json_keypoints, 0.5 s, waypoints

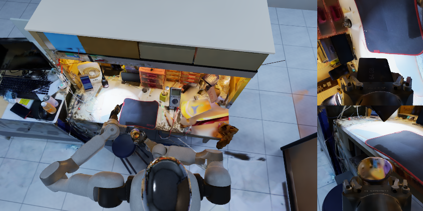R 391 207 -31, 59 63 -50, 73 -68 1, 71. L 537 321 128, 78 6 -63, -60 36 -71, 81. Camera 1 14 1351, 42 0 -91, -3 -100 -1
{"right": {"points": [320.3, 130.7, 29.2, 357.7, 237.5, -31.3, 424.4, 175.8, -30.7]}, "left": {"points": [443.3, 314.0, 203.5, 506.3, 339.9, 92.6, 566.9, 303.1, 164.1]}}

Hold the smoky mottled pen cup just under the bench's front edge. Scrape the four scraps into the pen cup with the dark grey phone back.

{"right": {"points": [304.0, 60.8, 114.1, 349.0, 161.4, 54.6, 401.4, 112.3, 54.5]}, "left": {"points": [476.7, 364.8, 173.7, 557.4, 357.7, 76.5, 598.9, 374.1, 142.4]}}
